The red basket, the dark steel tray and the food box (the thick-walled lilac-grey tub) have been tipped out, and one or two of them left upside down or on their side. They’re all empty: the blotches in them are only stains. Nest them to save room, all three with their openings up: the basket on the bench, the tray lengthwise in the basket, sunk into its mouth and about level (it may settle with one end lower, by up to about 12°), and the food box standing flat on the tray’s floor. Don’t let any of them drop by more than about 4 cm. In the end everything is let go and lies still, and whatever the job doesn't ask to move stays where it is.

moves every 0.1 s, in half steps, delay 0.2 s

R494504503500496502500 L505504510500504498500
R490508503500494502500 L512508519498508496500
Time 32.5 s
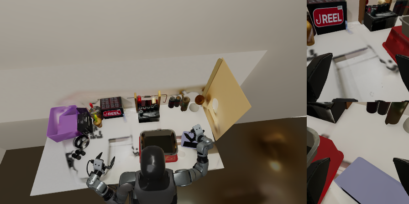C557 R565762363461560570589507545082e570756299 L428762322531526591595497468082e447770260

R486510503500492504500 L515512527496510496500
R484510504502490504500 L513514527496508496500e483490496
R484512506502490504500e503500492 L513516527495508494500e483488494
R484512506502490504500e507496491 L517512528497510492500
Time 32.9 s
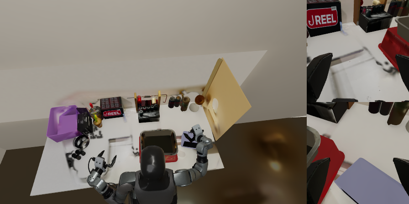C557 R563764363458559569588507548082e570756299 L430763326536526589593494464082e446770262

R482510504501488506500 L517510530497512494500
R482506504501488506500 L515510525498510496500
R484506500501490506500 L516512522497510494500
R483504496501490506500 L516514522495508494500
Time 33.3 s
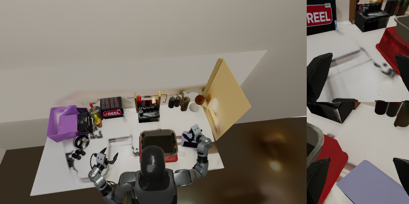C557 R561766364452558566584509553082e570757298 L433765331543526586590490458082e443769263

R481504494501490508500 L519514524495510494500
R481504494499490508500 L519516524495510494500
R481502492499490508500 L519516524495510494500e485496512
R481502492499488508500e507494491 L516514522496510496500e485496512
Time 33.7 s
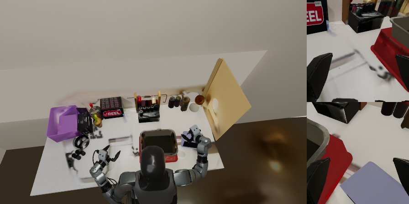C557 R558767364447556564581512557082e570757297 L437767335550525583587485452082e442770266

R481504492501490508500e509494489 L518510520497512494500
R481502490499490508500 L522508518499510492500
R478498486497490508500 L526508515497510492500
R480498482497490508500 L528510515497512492500
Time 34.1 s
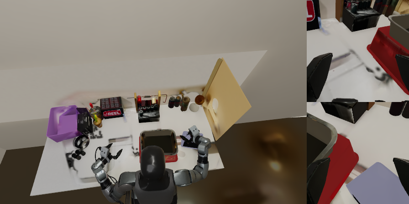C557 R556769362442555561578516561082e571757296 L439770338555525580584481448082e440769268

R480498480495490509500 L528510515497512490500
R480496480497490510500 L528510515497512492500
R480496482497490510500 L530510515497510492500
R484494486499494508500 L521508512497508494500
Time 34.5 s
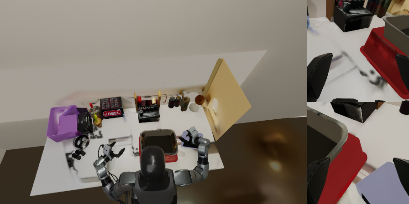C557 R553769359436553555573522565082e571757294 L445772341562523575578474443082e440770271

R486494485499494506500e509492489 L521504508497506494500
R486496481497494506500e513490487 L526502503495506492500
R484496480495492509500 L532500503495506490500
R480494478495490511500 L536498502495506490500
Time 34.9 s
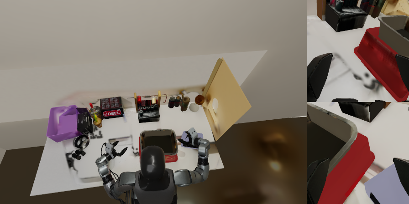C557 R551770356432552552571526566082e571757293 L449773343566522572574469440082e441771273

R484496478495490509500 L536496502497506488500
R483496476493492509500 L538496502497508488500
R488496481495494507500 L532496503497506490500
R490494481495494507500 L532492499495506492500
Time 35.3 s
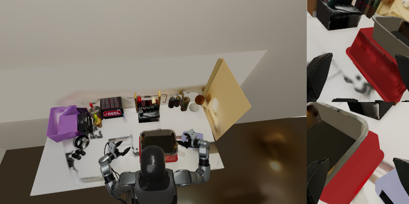C557 R548770353428551547566532568082e572756291 L454774343569520569571463440082e442772274

R492496481495492507500e511486487 L534490496495504490500
R492494479495492507500e513484487 L538488494493504491500
R490496481495492509500 L537486492493502491500
R490496481495494509500 L537486492493504491500
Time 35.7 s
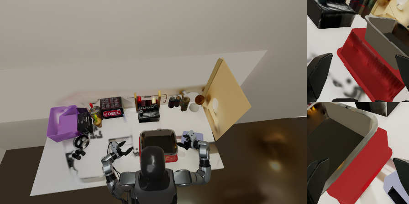C557 R547770350425550542563536569082e573756290 L459773342572519567567457440082e444773274

R492498481495494507500 L535486492493502491500
R494496481495494507500 L530488495495502492500
R494494484497494506500 L522490496497502494500
R497494488496496504500e511484491 L519490494497502494500
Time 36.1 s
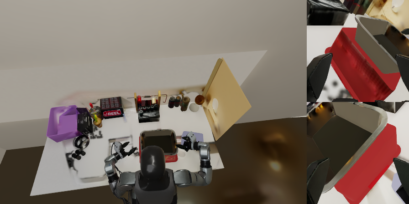C557 R545771347421549538559541570082e574754288 L465772341574518565564450442082e446775275

R499496488496496504500e513482491 L521488494495502494500
R497496488497496506500 L521486492495502494500
R495496490497496506500 L519488492496502496500e498500500
R497496490496496504500 L517490492496500496500e495498494
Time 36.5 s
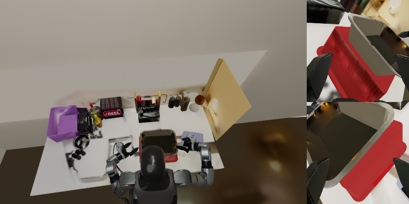C557 R545771344419548534556545570082e575752286 L469771340575517564561445443082e448775276

R499498490496496504500 L519488494
R499498490496496504500 L517488494500502496500
R499498492e509484493 L516490494500502496500
R499496492496498504500e509482493 L514492497498502496500
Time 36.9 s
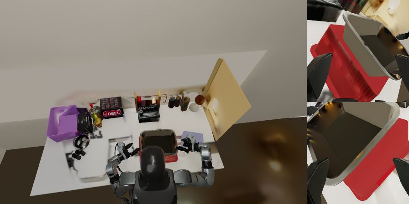C557 R544771343418547532554547570082e576752286 L471770339575518564561442445082e448775276

R499496494496498504500 L514492497e491496495
R498494496499498506500 L512492497498502496500e489494491
R499496494 L516488494499502494500
R499496492498498504500 L516488496499502494500
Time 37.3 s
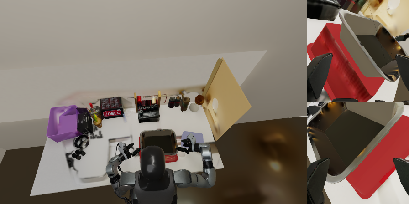C557 R544771342417547529552549570082e577750285 L473769338575519564560440447082e449776276

R499496494 L514490495
R499494494498498504500 L512492495500502498500e491496493
R499496494e508486495 L514492495498502496500e487494489
R499496494498498504500e507484493 L516490496499502494500
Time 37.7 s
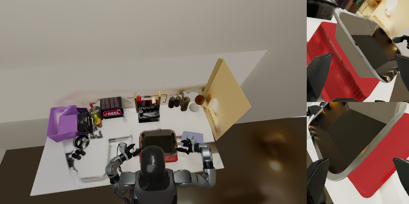C557 R544771340416546528551550570082e577749284 L475768337575518563559438448082e448775276

R500496496 L516488498499502494500
R498494498 L510492499
R500496500 L506494497e489494495
R500496500 L502496500e489494491
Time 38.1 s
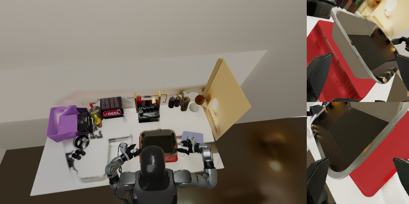C557 R544771340415546526549551570082e578748284 L476768337576518563558436449082e447775274

R500496500 L504496500
R500494500 L506494501
R500496500 L502496500
hold
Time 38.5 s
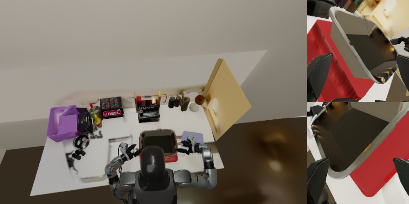C557 R544771339415545526549552570082e578748284 L477767337576517563557436449082e446774274

hold
hold
hold
hold
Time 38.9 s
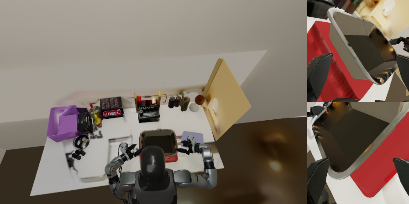C557 R544771339415545527549552570082e578748284 L477767337576517563557436448082e446774274

R492506501500496496500 L508506501500502504500
R486510499501494490500 L514510503501504506500
R480516500503492488500 L517514504501504510500
R482516500503492486500 L517512504501504508500e483492496
R484516502503494488500 L517510504499504508500e479488494
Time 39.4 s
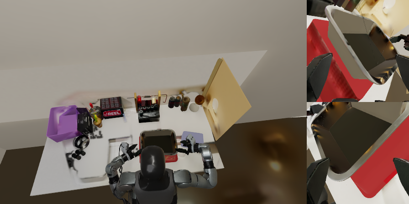C557 R542771340415547525549550572082e578748284 L478768337577519561557437447082e446774274

R486514499503494488500 L515508505499504506500
R486510499501496492500 L517502504
R484508500501498494500 L515502505
R486506501 L512502503
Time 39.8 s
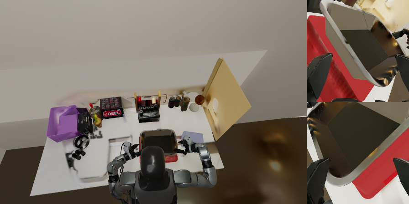C557 R539773339418552523549545574082e578748285 L482770337578523559558439446082e444773274

R486506501 L510502503e496496496
R488504501500498498500 L510502503e492496497
R486504499 L510500503
R486502499500498498500 L512498503502500500500
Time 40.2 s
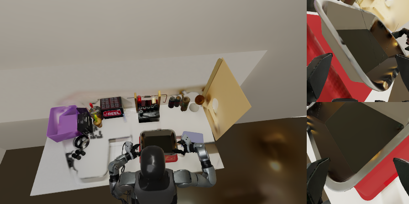C557 R538774340419554523550544575082e578749286 L483770338578523559559440446082e444773274

R486502499 L510500501
R486502499 L510498501
R486502499 L510500503
R486500499 L510500503
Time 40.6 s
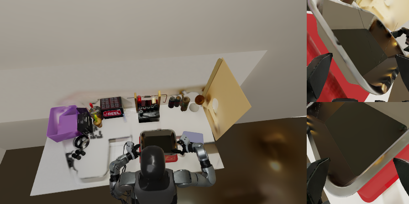C557 R536774340420555523551543575082e577749287 L485770338578523558558439446082e444773274

R486500499 L510500503
R484500500 L510500503
R488500499 L508498501
R492500499 L506498499
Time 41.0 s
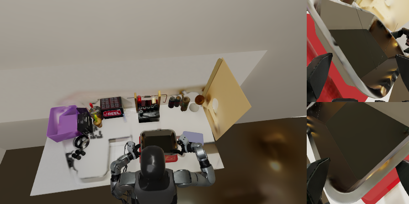C557 R534774340420555523551543575082e577750287 L487770338578523559559440446082e445774274

R492500497 L504498500
R492500497 L504498500e494498503
R492498497 L504498500e492496503
R494498497 L502496500
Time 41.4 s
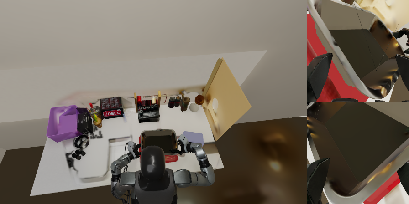C557 R534775340420556523552542574082e577750288 L487771338577524559560440446082e445774275

R494498499 L504496500
R496498498 L504496498
R496498498 L504496498
R496498498 L504496498
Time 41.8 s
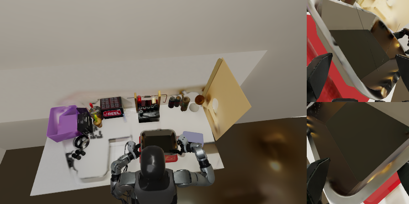C557 R533775340420556523551543575082e576750288 L487771339576524560561441447082e444774275

L504496498
R496488498 L506486497
R494476499 L506476497500502500500
R478466498502496502500 L489468495500500502500
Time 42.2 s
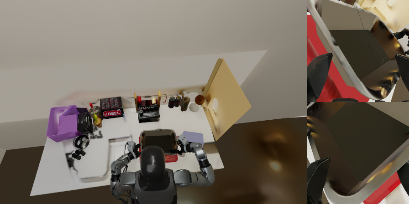C557 R533775340420556523551543574082e576750289 L487770339576524560561441447082e444773275

R462460500502494502500 L473464491502496502500
R468474497502494502500 L479474490
R483486494 L493484495
R493494495 L504492496
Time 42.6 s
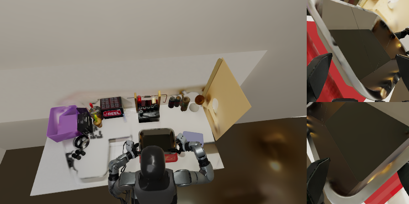C557 R529770340421557522551542575082e576750292 L483766338574526562563442449082e441772276

R494494497 L504494496
R494494497 L504494498
R494494499 L504494498
R496494498 L504494498
R494494499 L504494498
R482492498 L493494495
R472492499500494504500 L481492494502500498500
R464492498500492502500 L473492493
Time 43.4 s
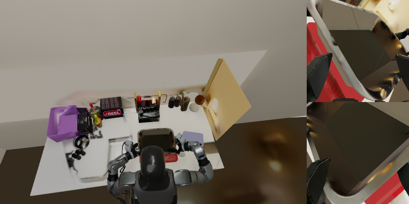C557 R529770340421557522551542575082e575751294 L483765338574525563564442449082e440771275

R461492496500492502500 L471492493500498498500
R459492494500492502500e494498523 L469492493
R469494493500494504500e503490512 L479492494
R469494495498494504500 L479492494502498500500
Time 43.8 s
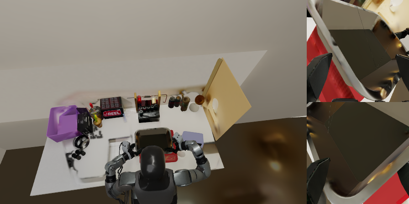C557 R523769341421557520549541577082e573752298 L477765337572526564565442451082e438770273

R464492500499496506500 L477492494
R460492498498494504500 L471492493502498500500
R459494496498492504500e494494521 L469492493e486482481
R459496494498492504500e500488518 L469494493502498500500
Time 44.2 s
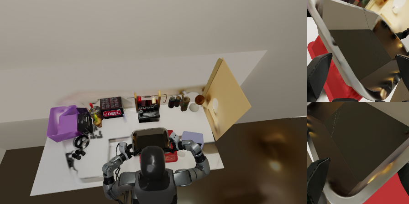C557 R518769341420557519548541578082e573751301 L472764337570526566566442453082e437768271

R457494496499494506500 L467492495
R463490496499494508500 L474490501504496500500
R465492496499494506500 L476492498502496500500
R463492496499494506500e498488518 L473494495
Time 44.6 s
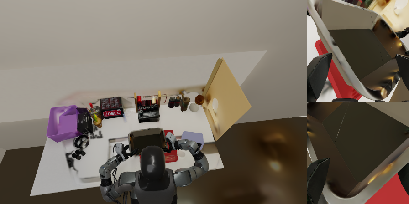C557 R513769341420558517546540579082e571750304 L467764336569526567567442454082e435766268

R457492496499494506500e498484520 L469494493502498500500
R455492497497494506500 L467496493502498502500
R453490497497494508500 L465496496502496502500
R455490497497494506500 L467496495502496502500
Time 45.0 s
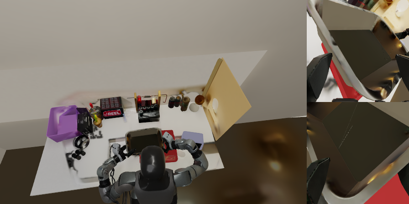C557 R508769341421559515545540580082e570749308 L462764335567526569568441456082e435765267

R463490496499494506500 L474494497
R464492498499494506500 L474494497502498502500e489482487
R462492498499494506500e486494520 L471494495e489482487
R458490498499494506500e484492524 L467494495502496502500
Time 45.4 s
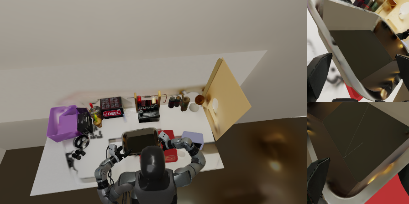C557 R503769341420559513543540581082e567749312 L457764334565527571569441458082e434763265

R456488499499494506500 L467492495
R456490499499496506500 L465494496502496504500
R456488499499496506500 L465494496502496504500
R462488498499496506500 L472494497
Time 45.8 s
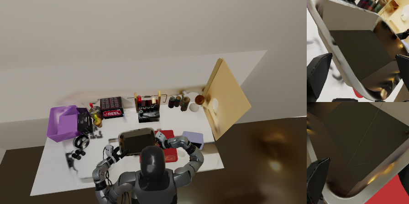C557 R497769341420559511541540582082e564749315 L452764334563527572571442460082e433761263

R462488500499496506500 L472494497502496502500
R460488500499494506500 L470494497
R456488499499494506500 L465494496502496504500
R456488499499494506500 L465494496502496504500
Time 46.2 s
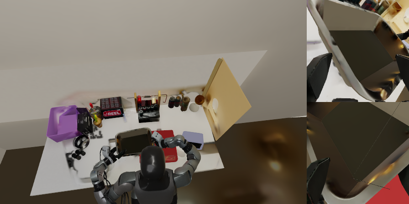C557 R492770341420560510540540582082e560750318 L447765333561528574572441462082e432759262

R456488499501496506500 L465494496
R456486501501496506500 L463492496502496504500
R462486500501496506500 L470492497
R462486500499496506500 L470494497500496504500
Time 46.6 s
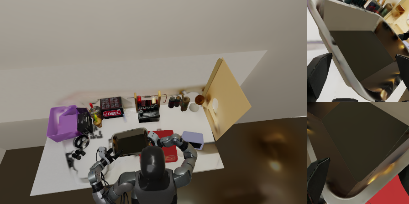C557 R486770341420560508538540583082e556750321 L441765332559528576573442464082e431757261

R460486500499496506500 L468494497
R456486501501496506500 L463494496502496504500
R454486503501496506500 L463494496502496504500
R454486503503496506500 L463494496503494506500
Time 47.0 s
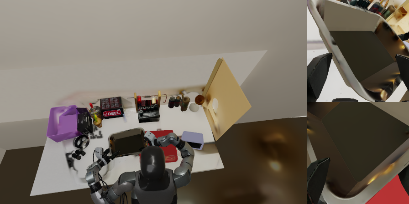C557 R481770341420560506537541584082e551750324 L436765332557529577574442466082e430756261

R454486503501496506500 L464492498501494506500
R462486502501496506500 L470492497500496504500
R460486502503496506500 L470492497
R458486502503496506500 L467492495502498504500
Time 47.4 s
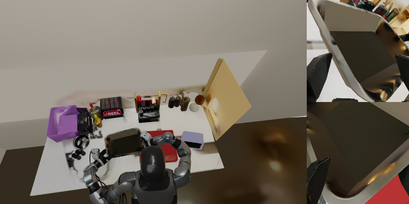C557 R475770342420560504535541584082e546749326 L431765331554529579576442470082e429754261

R454486503503496506500 L465494496503496506500
R456486503501496506500 L465494496503496506500
R454486501501496506500 L464492498501496506500
R454486501503496506500e458496506 L464492498501496506500
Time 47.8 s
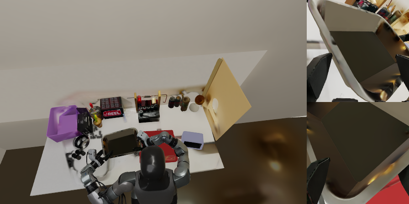C557 R470770342420560503534541585082e541749327 L426765330552529580576442471082e428753261

R460486500502496504500 L470492497501496506500
R464488500502496504500 L472496497
R462490502503496506500 L470498497503498506500
R458496500503496506500 L466502498501496506500
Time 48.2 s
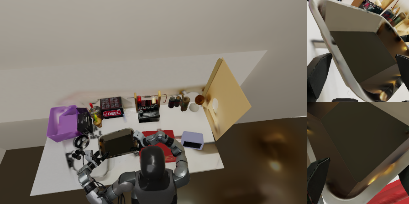C557 R465771342420561501533541585082e537748328 L421766330550530581578442474082e427751261

R456496501502494504500 L466504498501496506500
R456496503502496504500 L466504498501496506500
R456496503502496504500 L466504498501496506500
R464494500503496506500 L472500499501498506500
